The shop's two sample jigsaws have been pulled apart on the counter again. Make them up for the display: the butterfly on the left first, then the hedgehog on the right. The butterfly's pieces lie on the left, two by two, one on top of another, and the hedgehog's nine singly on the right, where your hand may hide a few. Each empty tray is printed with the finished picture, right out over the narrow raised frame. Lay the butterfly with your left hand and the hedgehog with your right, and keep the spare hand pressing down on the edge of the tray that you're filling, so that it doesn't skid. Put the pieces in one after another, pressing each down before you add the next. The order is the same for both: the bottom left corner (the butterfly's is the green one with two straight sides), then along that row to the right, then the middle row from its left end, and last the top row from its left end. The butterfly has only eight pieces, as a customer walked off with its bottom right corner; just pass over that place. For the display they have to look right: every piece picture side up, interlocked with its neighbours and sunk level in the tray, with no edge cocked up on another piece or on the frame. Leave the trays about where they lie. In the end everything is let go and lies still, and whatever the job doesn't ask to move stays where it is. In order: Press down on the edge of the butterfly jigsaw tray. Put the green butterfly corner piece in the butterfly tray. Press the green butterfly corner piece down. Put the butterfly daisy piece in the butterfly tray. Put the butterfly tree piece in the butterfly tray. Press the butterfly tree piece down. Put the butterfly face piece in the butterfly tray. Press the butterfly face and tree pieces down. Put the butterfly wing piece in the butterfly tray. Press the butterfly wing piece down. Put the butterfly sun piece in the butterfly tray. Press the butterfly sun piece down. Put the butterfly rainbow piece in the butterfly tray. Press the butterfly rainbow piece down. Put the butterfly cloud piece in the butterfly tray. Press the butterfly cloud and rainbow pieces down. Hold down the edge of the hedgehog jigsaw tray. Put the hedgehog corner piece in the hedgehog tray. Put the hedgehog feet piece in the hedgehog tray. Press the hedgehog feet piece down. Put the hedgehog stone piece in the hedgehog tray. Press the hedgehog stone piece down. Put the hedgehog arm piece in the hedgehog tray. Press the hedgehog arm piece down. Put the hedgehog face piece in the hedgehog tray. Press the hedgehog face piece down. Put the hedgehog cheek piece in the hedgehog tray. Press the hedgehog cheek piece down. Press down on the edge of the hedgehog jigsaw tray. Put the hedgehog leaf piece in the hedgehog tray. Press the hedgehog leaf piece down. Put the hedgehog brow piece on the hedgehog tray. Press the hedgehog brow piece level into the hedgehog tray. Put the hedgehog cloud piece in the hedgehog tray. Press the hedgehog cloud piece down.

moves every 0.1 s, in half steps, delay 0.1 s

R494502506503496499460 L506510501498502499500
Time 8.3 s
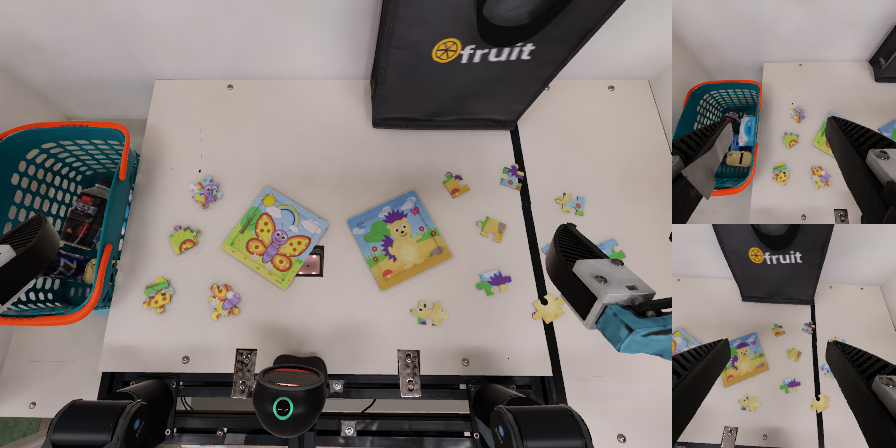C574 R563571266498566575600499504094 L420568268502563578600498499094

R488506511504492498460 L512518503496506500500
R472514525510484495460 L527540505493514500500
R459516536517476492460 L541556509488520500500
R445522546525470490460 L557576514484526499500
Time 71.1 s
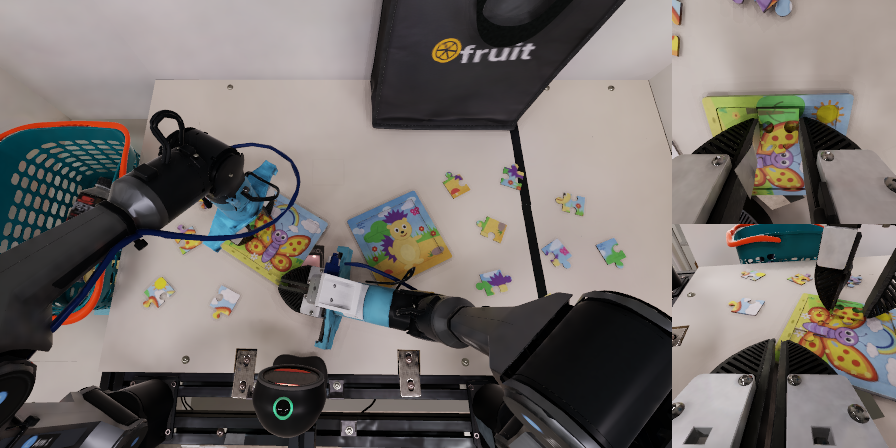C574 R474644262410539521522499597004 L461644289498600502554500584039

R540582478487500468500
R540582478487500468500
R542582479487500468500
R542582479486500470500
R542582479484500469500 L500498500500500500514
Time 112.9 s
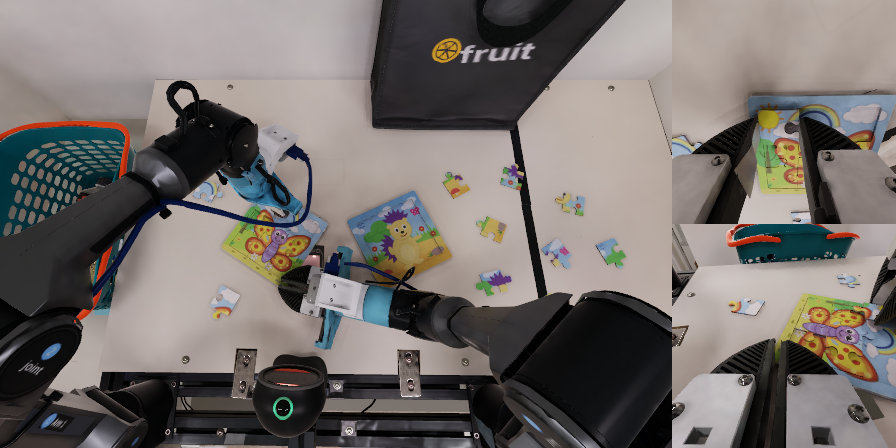C574 R474644262410539521522499597004 L466644299501600502584500446039

R540582478487500468500 L499504497
R540582478487500468500 L498504499
R540582478486500470500
R542582479486500470500
R540582478486500470500
R540582478486500470500
R540582478484500469500
R540582478484500469500
R540582478487500468500 L494494501
R540582478487500468500 L488486504
R540582478487500468500 L489490503
R542582479486500470500 L493490503
R542582479486500470500 L499494502
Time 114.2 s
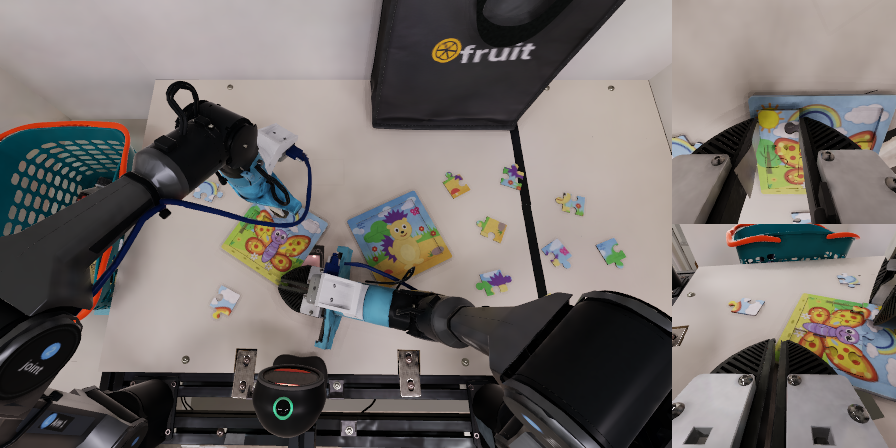C574 R474644262410539521522499597004 L466644299501600502585500447039

R540582478486500470500 L502496501
R540582478486500470500 L503498499
R540582478486500470500 L503502499
R540582478486500470500 L502504497
R540582478484500469500 L502504497
R540582478486500470500 L502504497
R540582478487500468500 L503504499
R540582478487500468500
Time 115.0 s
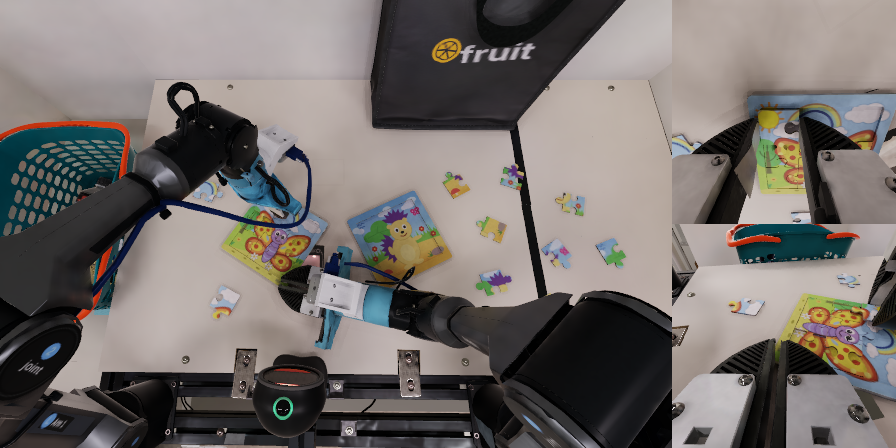C574 R474644262410539521522499597004 L466644299501600502585500447039

R540582478486500470500
R542582479486500470500
R540582478484500469500
R540582478486500470500
R540582478487500468500
R540582478487500468500
R540582478486500470500
R540582478486500470500 L494490501
R540582478486500470500 L488480504
R540582478484500469500 L491484504
R540582478484500469500 L495486504
R540582478487500468500 L498488503
R540582478487500468500 L501490503
R540582478487500468500 L502494501
R540582478486500470500 L502496501
R542582479486500470500 L502498501
R540582478486500470500 L501500498
R540582478486500470500
R540582478486500470500
R540582478484500469500
R540582478486500470500
R540582478487500468500
R540582478487500468500
R540582478486500470500
R540582478486500470500
R540582478486500470500
R540582478486500470500
R540582478486500470500 L500498500501500498514
R540582478484500469500 L500498500501500498508
R540582478484500469500
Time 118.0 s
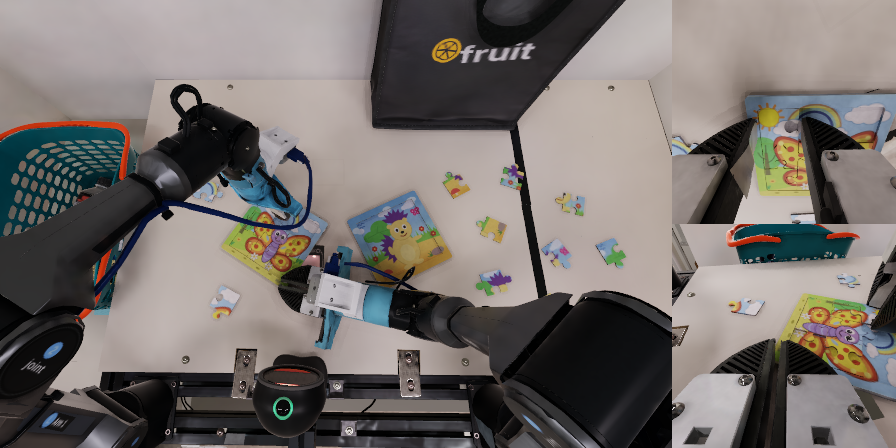C574 R474644262410539521522499597004 L466645298501600501584500446046

R540582478487500468500
R540582478487500468500
R540582478487500468500
R542582479486500470500
R542582479486500470500 L499490502
R540582478486500470500 L499484502
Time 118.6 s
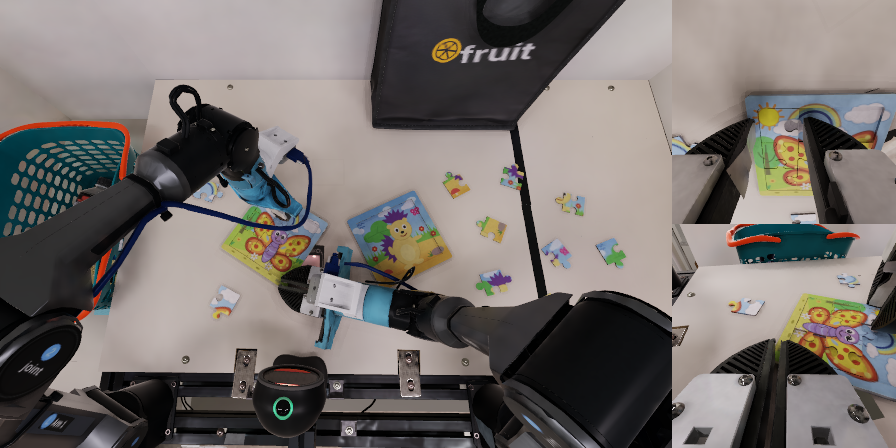C574 R474644262410539521522499597004 L466645298501600502584500446047

R540582478486500470500 L500486500
R540582478486500470500 L500490500
R540582478484500469500 L501492503498500499469
R540582478484500469500 L502492501498500499469
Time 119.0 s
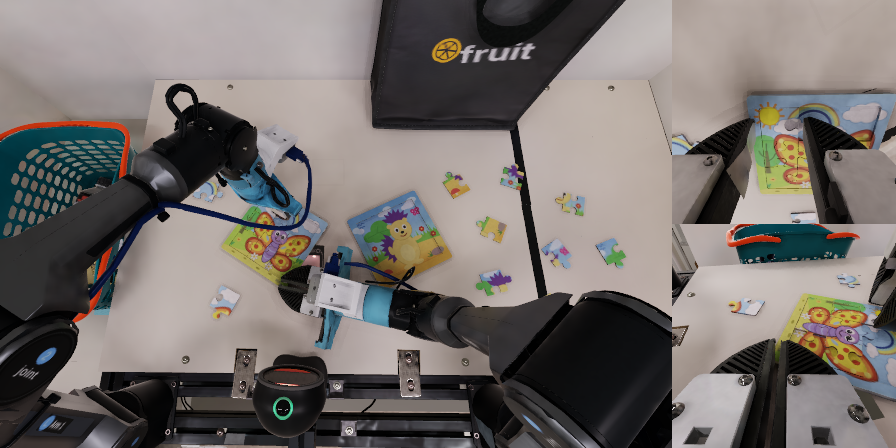C574 R474644262410539521522499597004 L466644299502600503584500446040

R540582478487500468500 L502492501498500499483
R540582478487500468500
R540582478487500468500
R542582479486500470500
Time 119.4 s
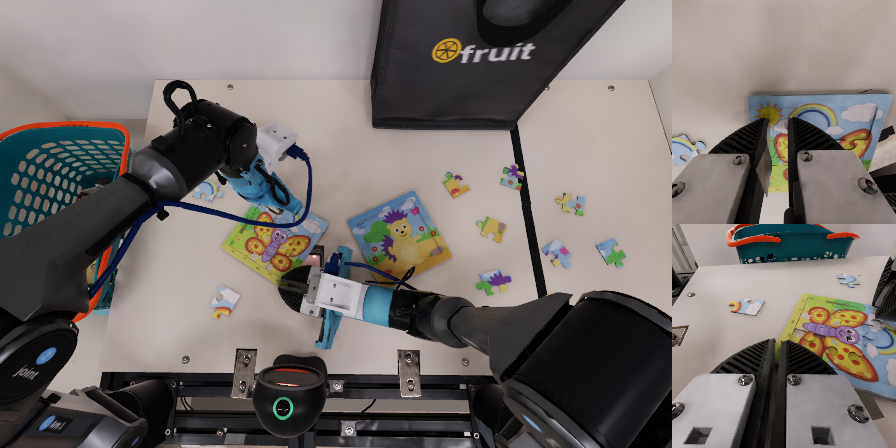C574 R474644262410539521522499597004 L467643299502600503584500446017

R542582479486500470500
R540582478486500470500 L500506500
R540582478486500470500 L500510500
R540582478486500470500 L500514500
R540582478486500470500 L500518500
R540582478484500469500 L495528492495500504500
R540582478486500470500 L492538486491500506500
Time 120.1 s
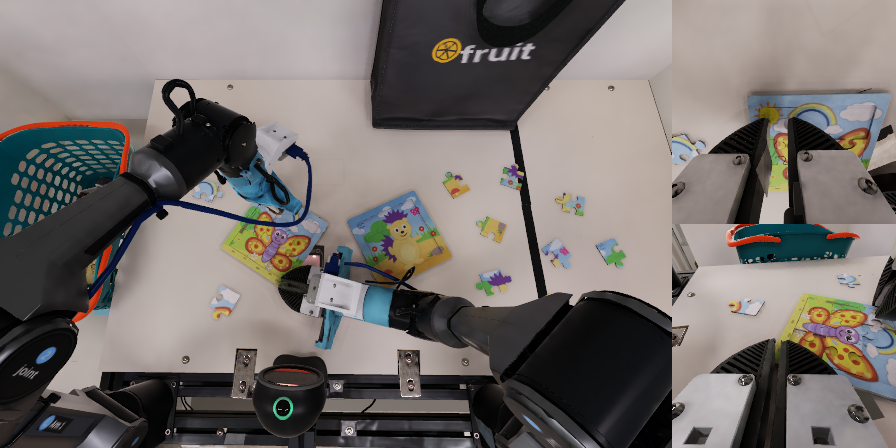C574 R474644262410539521522499597004 L467642299502600502584499446017

R540582478487500468500 L492534486492500505500
R540582478487500468500 L493524489
R540582478486500470500 L495518492
R540582478486500470500 L495518492
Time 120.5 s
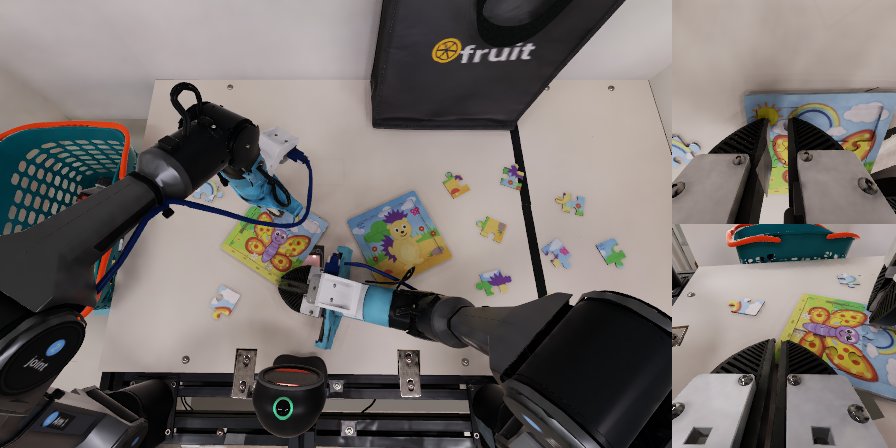C574 R474644262410539521522499597004 L466645298501600500584499446017

R540582478486500470500 L495518492
R540582478486500470500 L495518492
R540582478486500470500 L495518492
R540582478486500470500 L495516492
R540582478484500469500 L495516492
R540582478484500469500 L495516492
R540582478487500468500 L498502499502500501500
R540582478487500468500 L502488504506500499500
R540582478487500468500 L502482504
R542582479486500470500 L500474504
R542582479486500470500 L494466506503492499535
R540582478486500470500 L487458509503482499535
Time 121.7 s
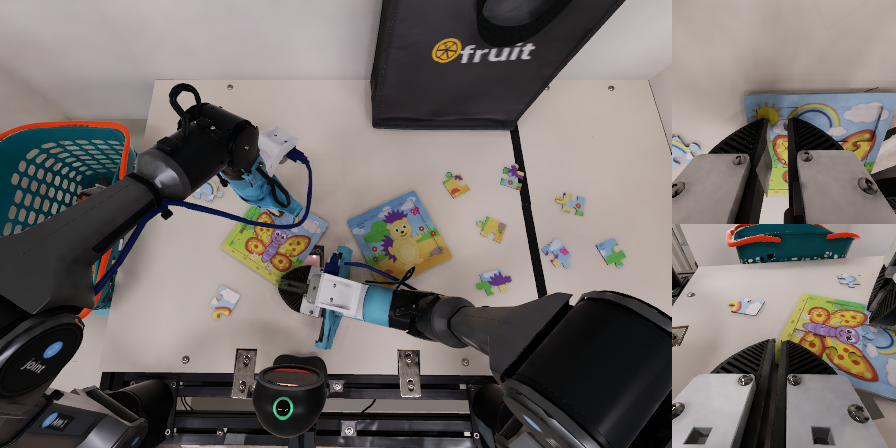C574 R474644262410539521522499597004 L466645298501600500584499447024

R540582478486500470500 L477454514504460498521
R540582478486500470500 L467454519504440498500
R540582478486500470500 L453460522504418498500
R540582478486500470500 L445464524506404499500
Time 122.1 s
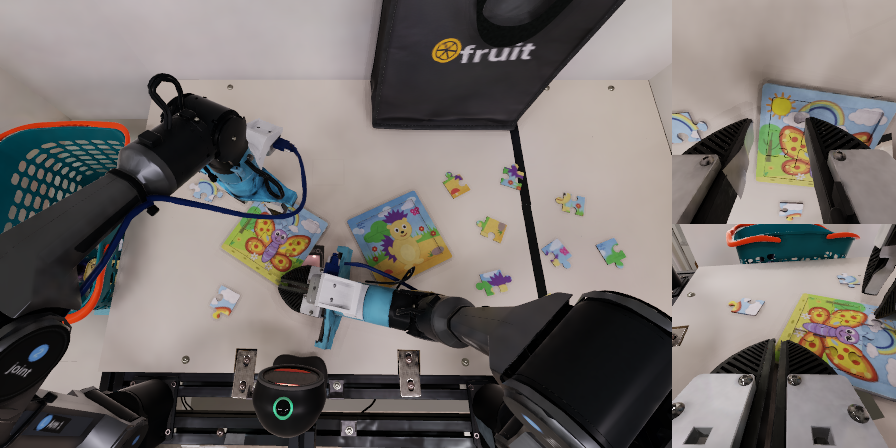C574 R474644262410539521522499597004 L462641299501600500594499467051

R540582478484500469500 L438468527506392499500
R540582478484500469500 L432474526503386499500
R540582478487500468500 L429480524503382499500
R540582478487500468500 L427484523503380499500
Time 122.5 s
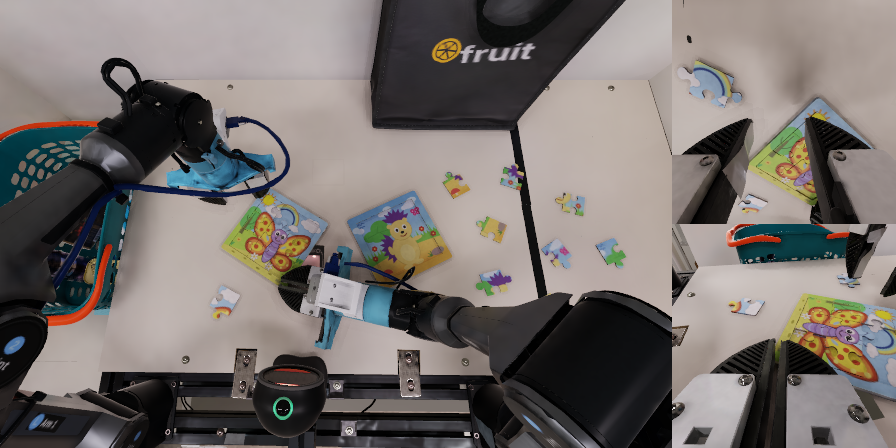C574 R474644262410539521522499597004 L453639302501600501596499526051

R540582478487500468500 L430488525503384499500
R540582478486500470500 L431492523503390499500
R542582479486500470500 L441500519502404501500
R542582479486500470500 L448506519502414501500
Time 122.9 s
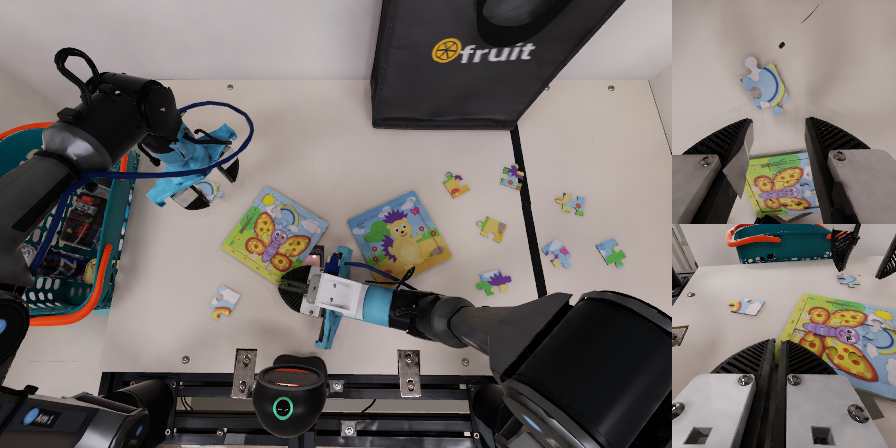C574 R474644262410539521522499597004 L442639305500600501561500579051

R540582478486500470500 L462510516503438502500
R540582478486500470500 L473512514503456502500
R540582478484500469500 L484510511503476502500
R540582478486500470500 L489508510503486502500
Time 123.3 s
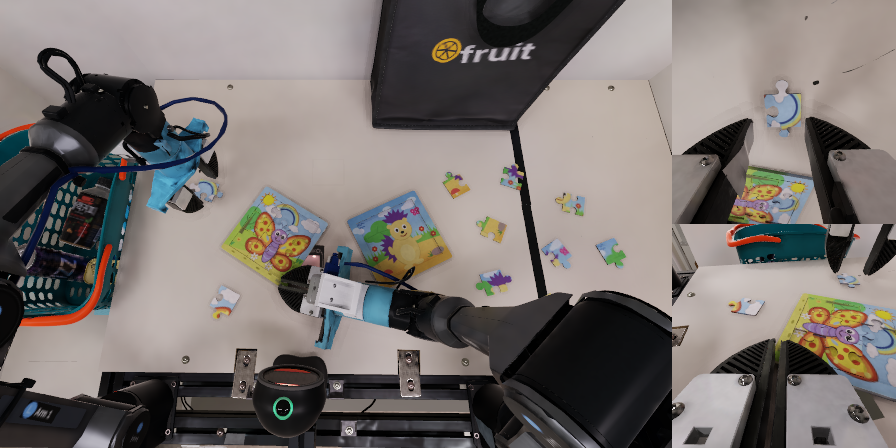C574 R474644262410539521522499597004 L436642306499600499530501595051

R540582478487500468500 L492504509503494502500
R540582478487500468500 L495498508
R540582478486500470500 L495496508
R540582478486500470500 L495496508
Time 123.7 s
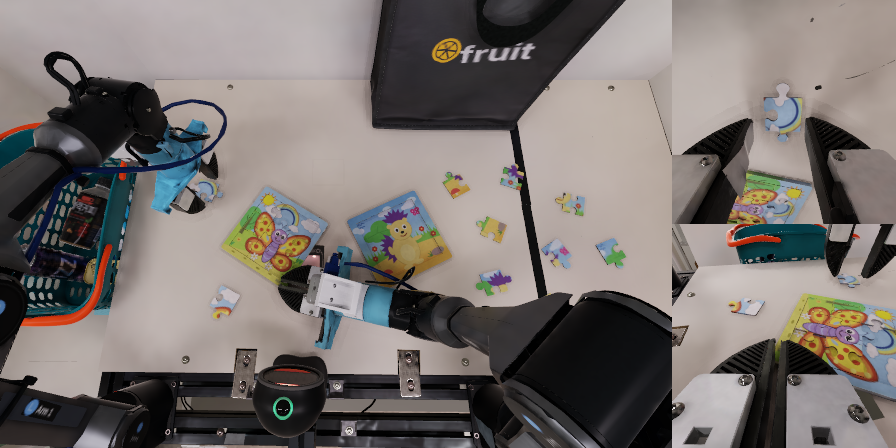C574 R474644262410539521522499597004 L436643306499600499527501596051

R540582478486500470500 L495496508
R540582478486500470500 L495494508
R540582478486500470500 L496494507
R540582478484500469500 L497496505
R540582478484500469500 L500496504
R540582478487500468500 L500496504
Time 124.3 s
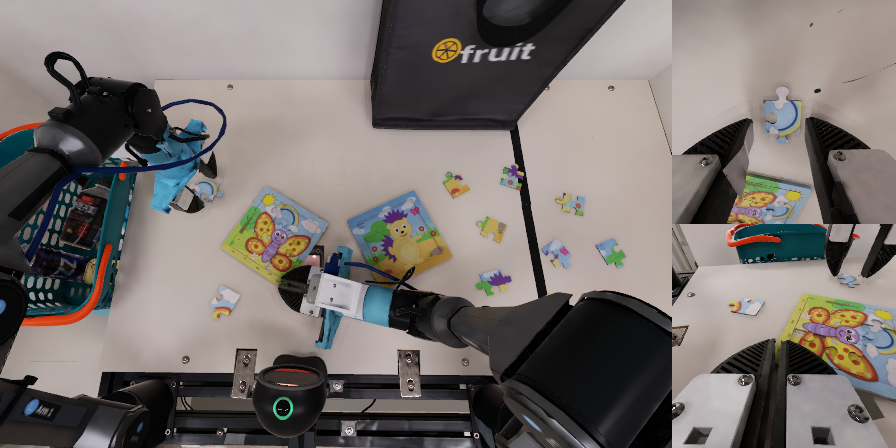C574 R474644262410539521522499597004 L435643306498600500527501596051

R540582478487500468500 L501496503
R540582478487500468500 L501496503
R542582479486500470500 L501496503
R542582479486500470500 L501496503
R540582478486500470500
R540582478486500470500
R540582478486500470500
R540582478486500470500
R540582478486500470500 L497510501500504500500
R540582478486500470500 L496520502502508501500
R540582478484500469500 L496524502502508501500
R540582478484500469500 L498526496
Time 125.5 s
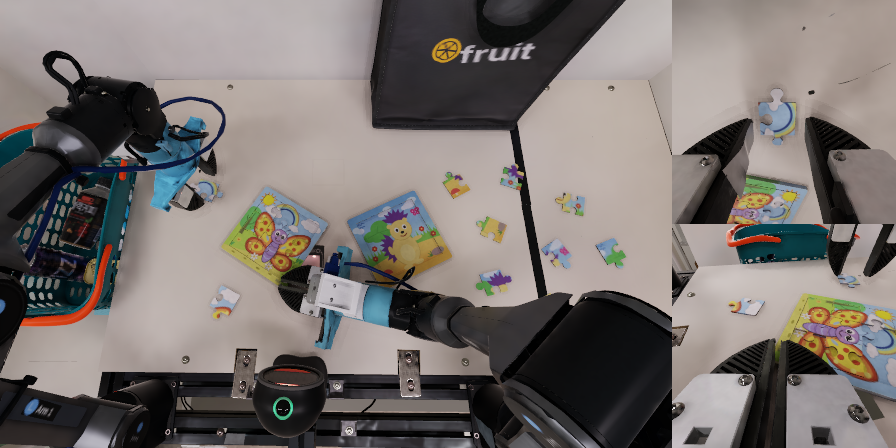C574 R474644262410539521522499597004 L435643308498600502528498596051

R540582478487500468500 L498522492
R540582478487500468500 L498520492
R540582478487500468500 L498516492
R540582478486500470500 L499516490
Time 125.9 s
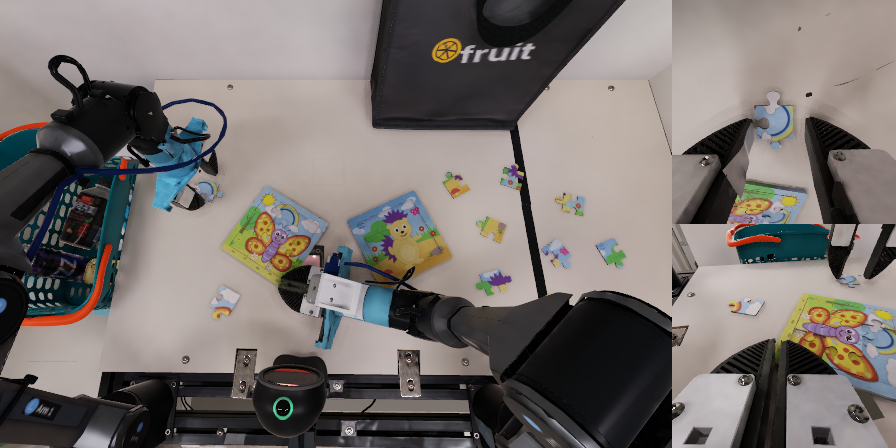C574 R474644262410539521522499597004 L435645308498600503529498596051

R542582479486500470500 L499514490
R542582479486500470500 L498514492
R540582478486500470500 L498512492
R540582478486500470500 L499508494
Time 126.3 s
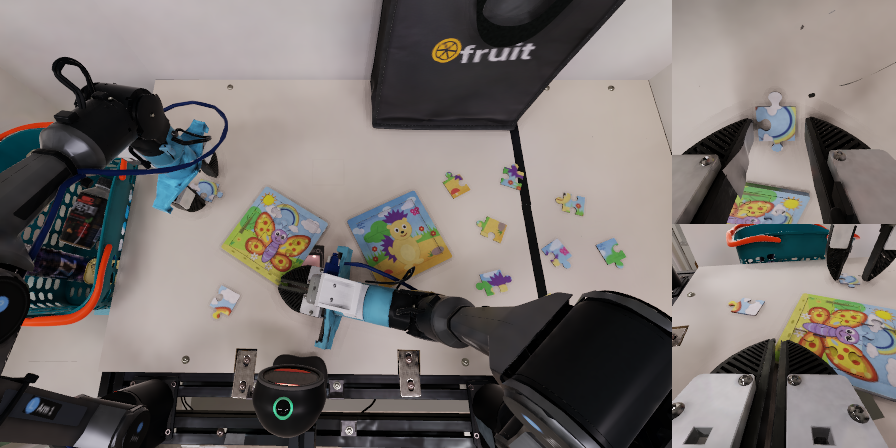C574 R474644262410539521522499597004 L435645308498600502529498596051

R540582478484500469500 L499504497
R540582478486500470500
R540582478487500468500
R540582478487500468500
R540582478486500470500 L500500500500500500482
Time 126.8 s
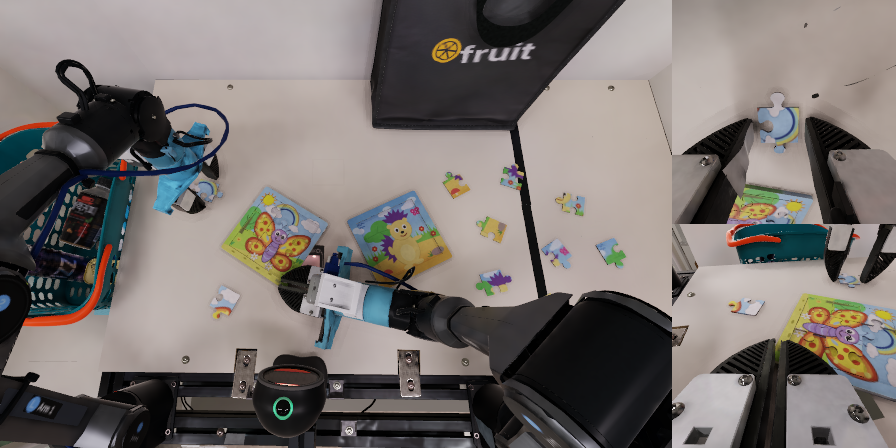C574 R474644262410539521522499597004 L435646307498600501530499595051

R540582478486500470500 L500500500500500500482
R540582478486500470500 L500500500500500500490
R540582478486500470500 L500500500500500500495
R540582478484500469500 L500500500500500500495
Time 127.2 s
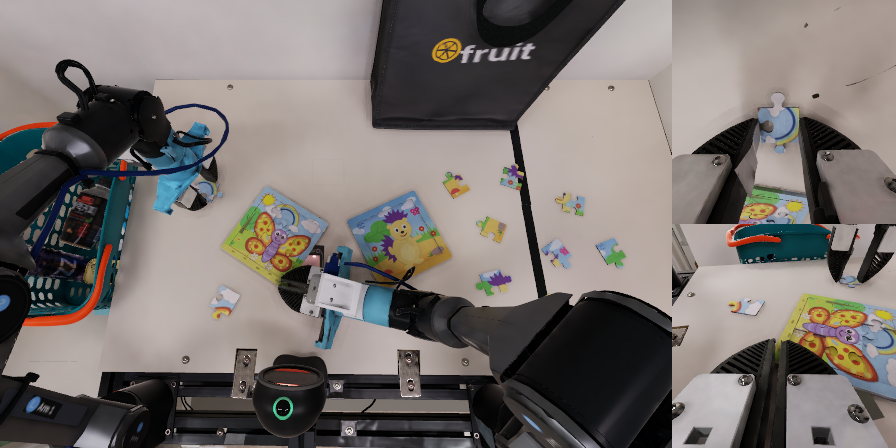C574 R474644262410539521522499597004 L435646307498600501530500595039

R540582478484500469500 L500500500500500500495
R540582478487500468500 L500492500500500500505
R540582478487500468500 L500484500
R540582478487500468500 L516470493500502500500
R542582479486500470500 L532454490501506498500
R542582479486500470500 L569448477501512498500
R540582478486500470500 L601448467501518498500
R540582478486500470500 L626460456501522498500
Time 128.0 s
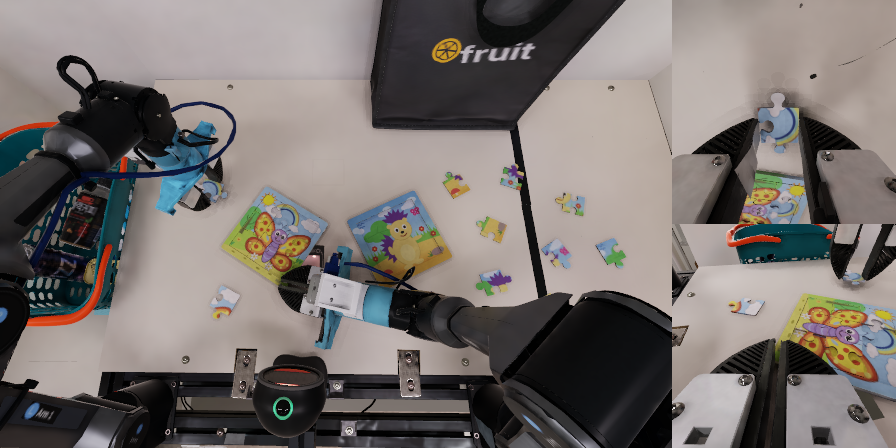C574 R474644262410539521522499597004 L441643305498600501535500594039

R540582478486500470500 L640468450501522498500
R540582478486500470500 L634478452501522498500
R540582478486500470500 L627484455501520498500
R540582478484500469500 L598494464499514497500
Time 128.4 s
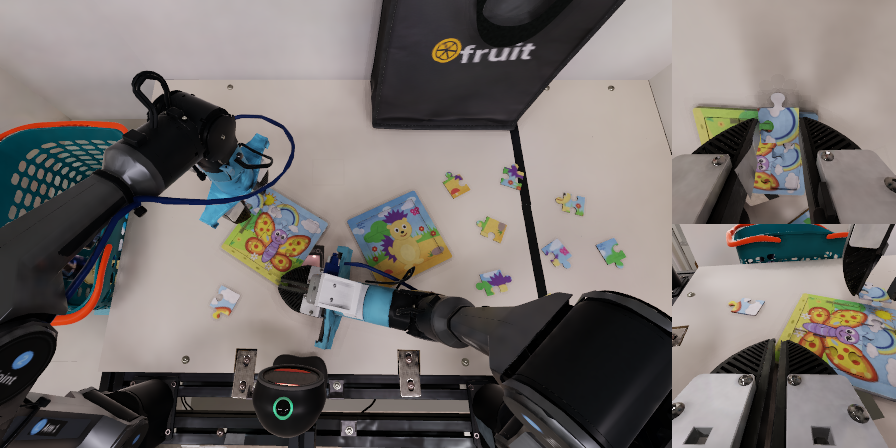C574 R474644262410539521522499597004 L462640298498600502548499588039

R540582478484500469500 L573504470498510499500
R540582478487500468500 L543510480
R540582478487500468500 L526510488
R540582478486500470500 L518508494
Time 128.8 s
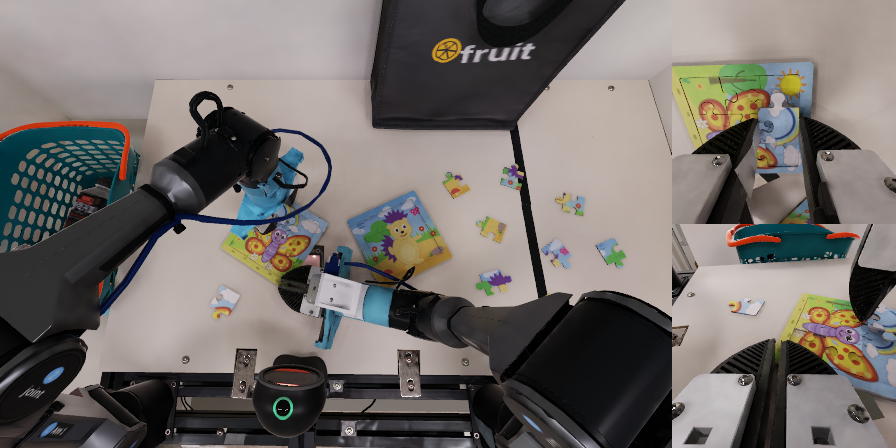C574 R474644262410539521522499597004 L473641293498600502554500584039

R542582479486500470500 L515508495
R540582478487500468500 L512506496
R540582478487500468500 L509504494
R540582478486500470500 L506502494
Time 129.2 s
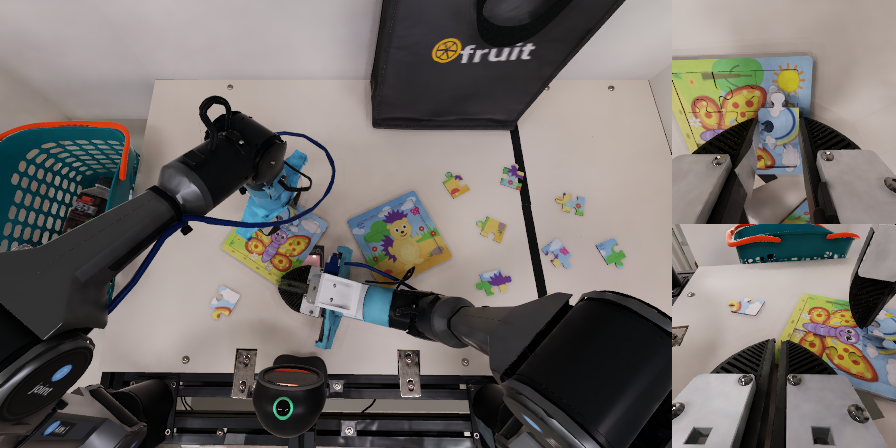C574 R474644262410539521522499597004 L474643293498600502554499584039

R542582479484500469500 L506500494
R540582478484500469500 L506498494
R540582478487500468500 L506498494
R540582478487500468500 L506498494
R540582478486500470500 L503498495
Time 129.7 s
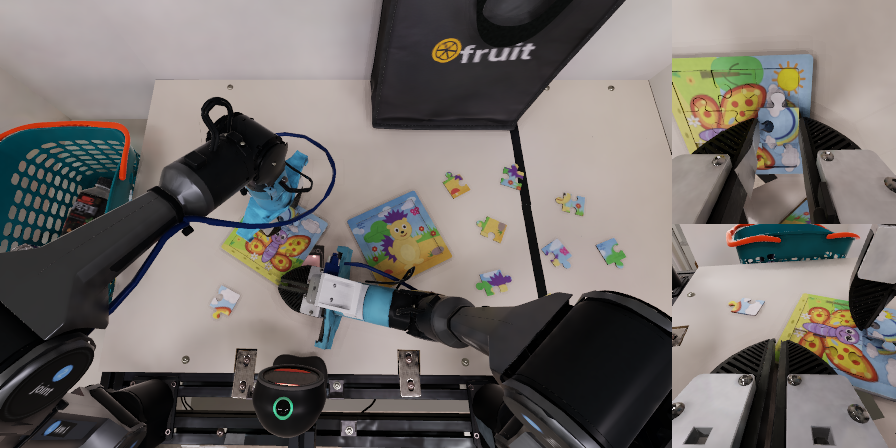C574 R474644262410539521522499597004 L474643293498600502554499584039

R542582479486500470500
R540582478487500468500
R540582478486500470500
R540582478486500470500 L504502498
R540582478484500469500 L507506497
R540582478484500469500 L507508497
R540582478487500468500 L507510497
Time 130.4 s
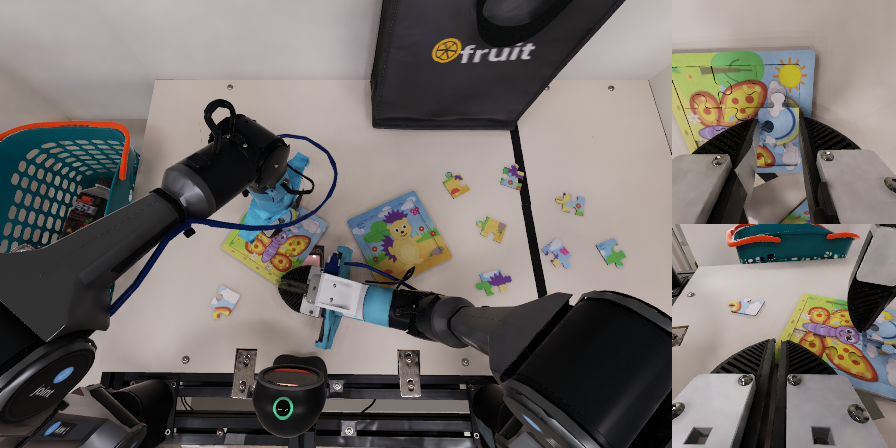C574 R474644262410539521522499597004 L475643292498600502554500584039

R540582478487500468500 L504508500
R540582478486500470500 L502506501
R542582479486500470500 L502504501
R540582478487500468500
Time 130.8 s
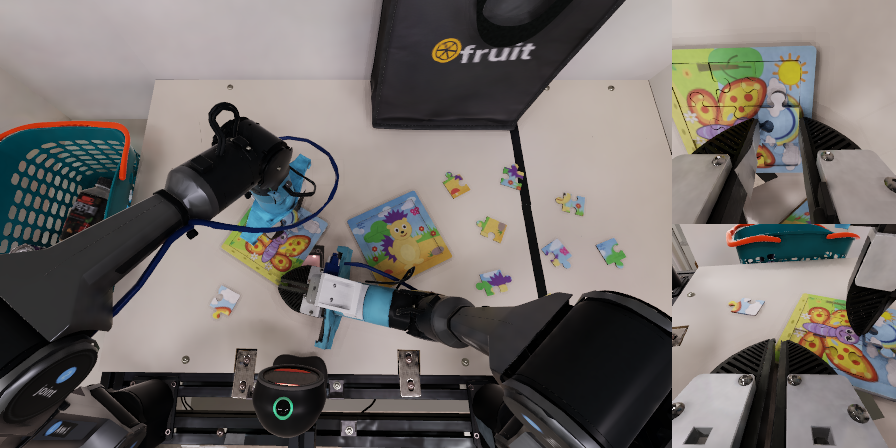C574 R474644262410539521522499597004 L476644292498600502554500584039

R540582478487500468500
R540582478486500470500
R542582479484500469500
R540582478484500469500
R540582478487500468500
R540582478487500468500
R540582478486500470500 L500500500500500500514
R542582479486500470500 L500500500500500500508
R540582478486500470500
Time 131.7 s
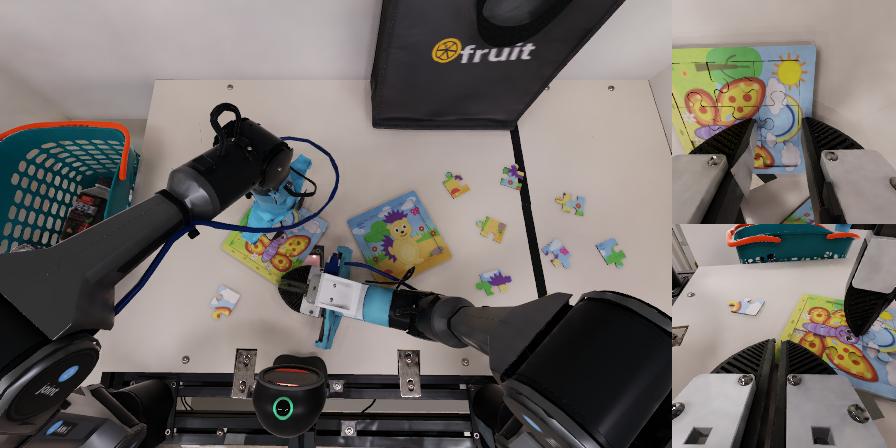C574 R474644262410539521522499597004 L476644292498600502554500584046

R540582478486500470500
R540582478486500470500
R540582478486500470500
R540582478486500470500
R540582478486500470500 L500494500
R540582478484500469500 L500488500
R540582478484500469500 L500488500
R540582478487500468500 L502490501
R540582478487500468500 L501490503500500500470
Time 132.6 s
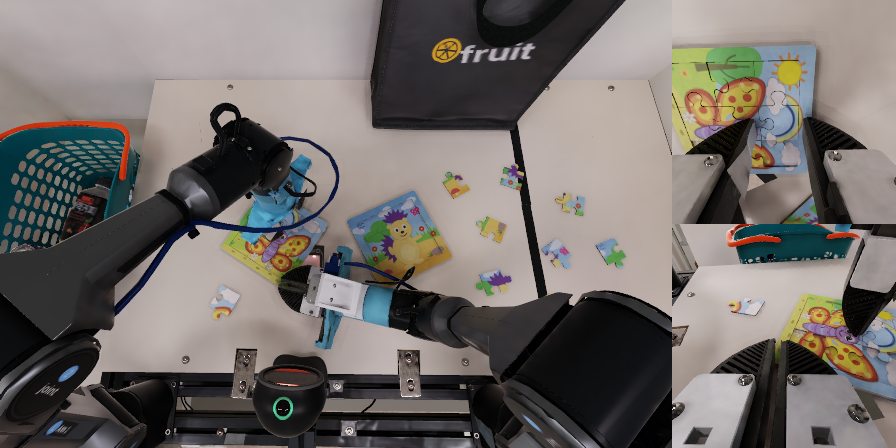C574 R474644262410539521522499597004 L476644292498600502554500584047

R540582478486500470500 L501490503500500500470
R542582479486500470500 L502490501500500500483
R540582478486500470500 L500490500
R540582478487500468500 L500492500
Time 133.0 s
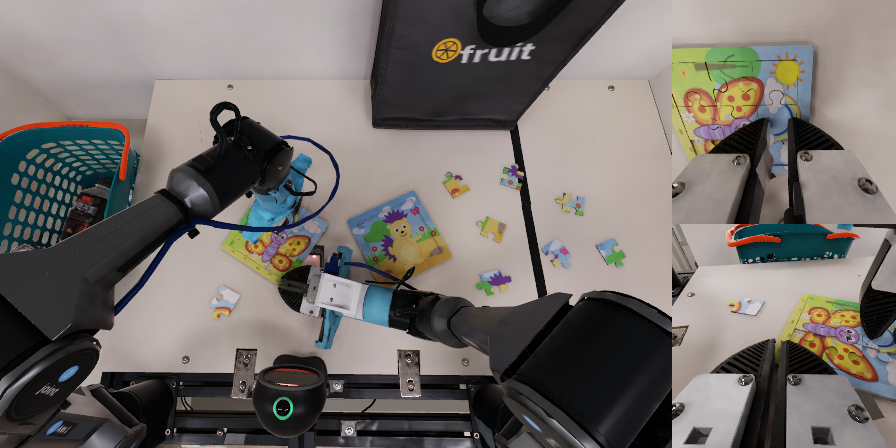C574 R474644262410539521522499597004 L476644292498600502554499584017

R540582478486500470500 L500494500
R540582478484500469500
R540582478484500469500 L500502500
R540582478487500468500 L500506500
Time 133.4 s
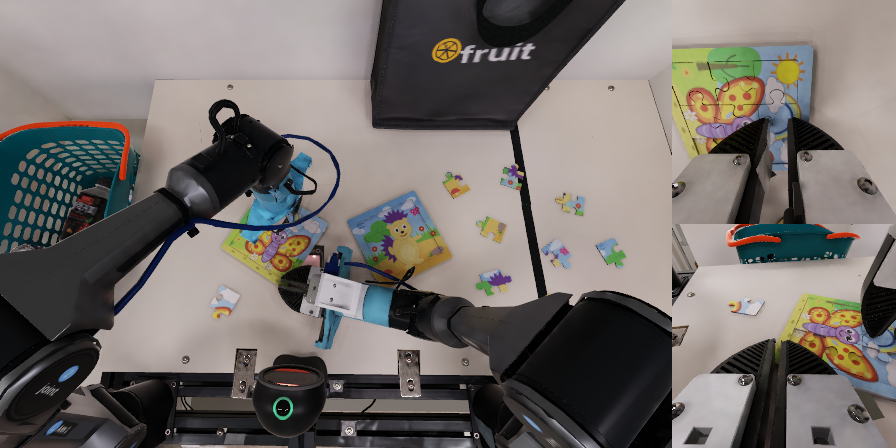C574 R474644262410539521522499597004 L476643292498600502554500584017

R540582478487500468500 L500510500
R540582478486500470500 L500514500
R542582479486500470500 L496524495497500501500
R540582478487500468500 L493534489493500503500
R540582478487500468500 L493530489495500504500
R540582478486500470500 L494522494
R540582478484500469500 L495518497
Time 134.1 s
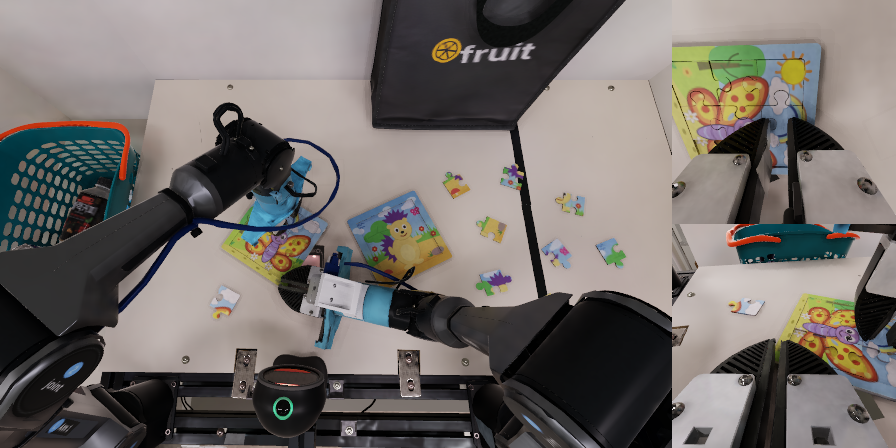C574 R474644262410539521522499597004 L475645291497600500553502584017

R540582478484500469500 L496518495
R540582478487500468500 L496518495
R540582478487500468500 L496518495
R540582478486500470500 L496516495
R542582479486500470500 L496516495
R540582478486500470500 L496516495
R540582478486500470500 L496516495
R540582478486500470500 L499504502500500500500
R540582478486500470500 L503492507504500498500
R540582478486500470500 L503484507
R540582478486500470500 L501476506
R540582478486500470500 L496466495504510498536
R540582478484500469500 L492458490504520498536
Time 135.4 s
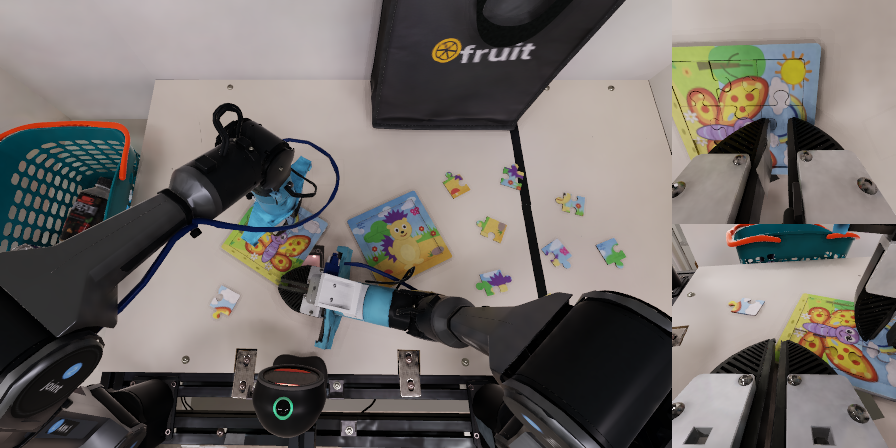C574 R474644262410539521522499597004 L475644291498600500554501584023

R540582478484500469500 L475456468503544499522
R540582478487500468500 L460464447502562501500
R540582478487500468500 L447472427502584501500
R540582478486500470500 L442478419503596499500
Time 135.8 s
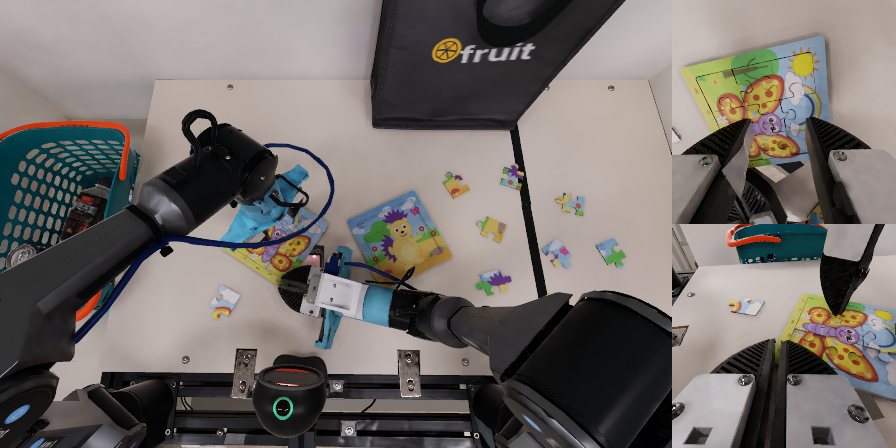C574 R474644262410539521522499597004 L471639285498600501572501569052

R542582479486500470500 L440484415506608499500
R540582478487500468500 L440490415507612497500
R540582478486500470500 L440496418507612497500
R540582478486500470500 L441502421506610499500
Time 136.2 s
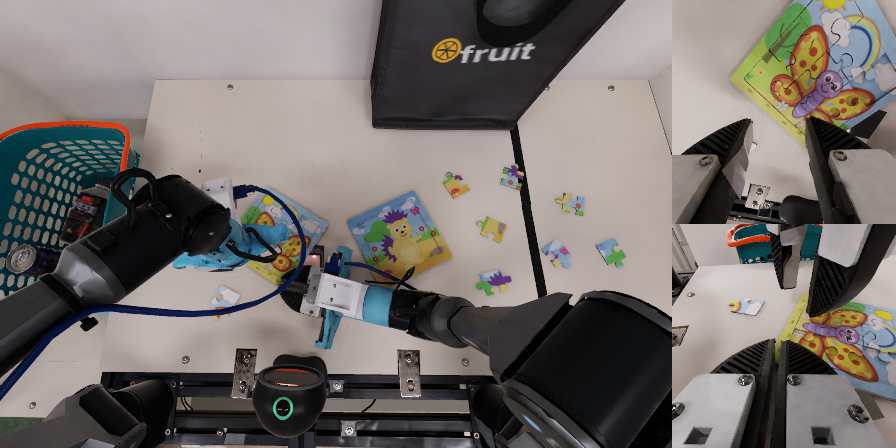C574 R474644262410539521522499597004 L459638269499600500598501517052

R540582478486500470500 L447508429506598499500
R540582478486500470500 L454512438507588497500
R540582478484500469500 L469514459505564496500
R540582478486500470500 L482514477505544496500
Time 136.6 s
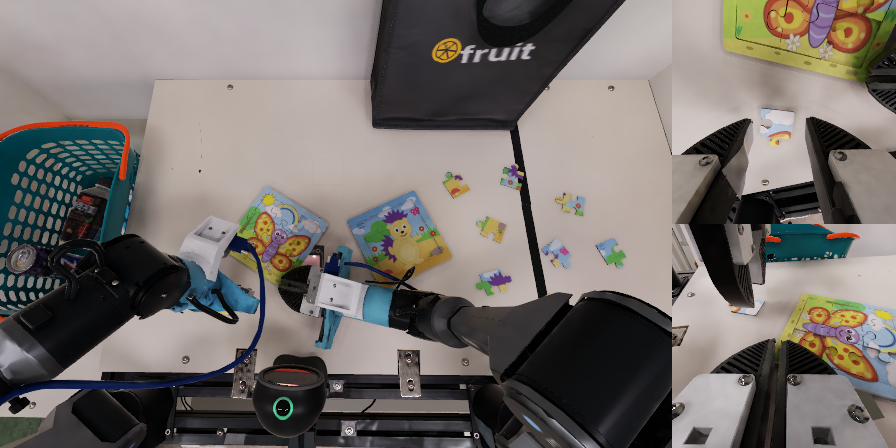C574 R474644262410539521522499597004 L450640256500600500593501464052

R540582478487500468500 L493512493505524496500
R540582478487500468500 L499510502505514496500
R540582478484500469500 L501502506505506496500
R542582479486500470500 L503498507505502496500
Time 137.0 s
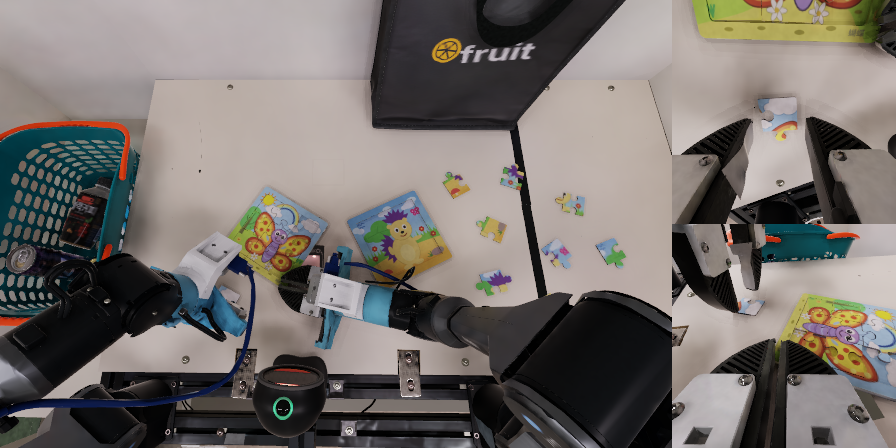C574 R474644262410539521522499597004 L447643253500600500587500450052

R542582479487500468500 L503496507
R540582478487500468500 L503494507
R540582478486500470500 L503494507
R540582478486500470500 L503494507
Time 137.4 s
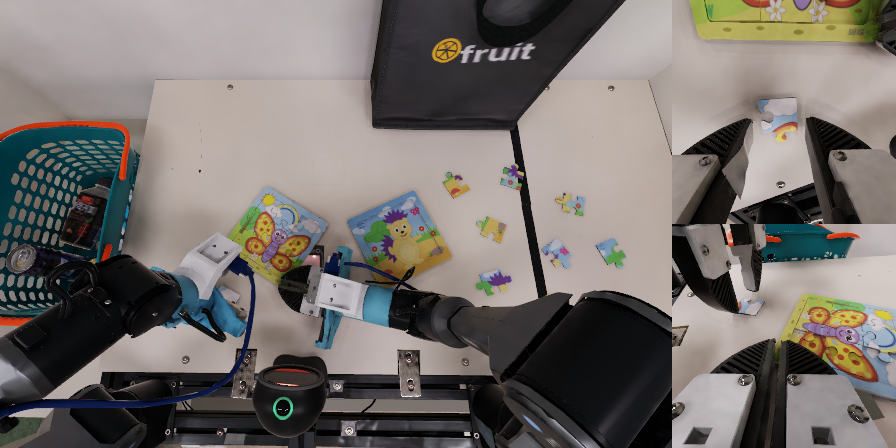C574 R474644262410539521522499597004 L447643253501600501587500450052

R540582478486500470500 L503496507
R540582478486500470500 L502498504
R540582478484500469500
R540582478484500469500
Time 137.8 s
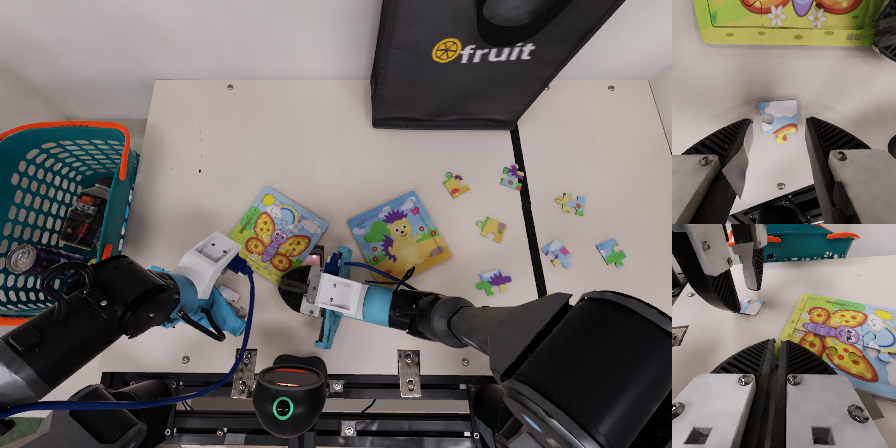C574 R474644262410539521522499597004 L448643254502600502587499450052

R540582478487500468500
R540582478486500470500
R540582478487500468500 L501510503500494500500
R540582478487500468500 L502522504500486500500
R540582478486500470500 L501526503500488500500
R542582479484500469500 L500526500499490502500
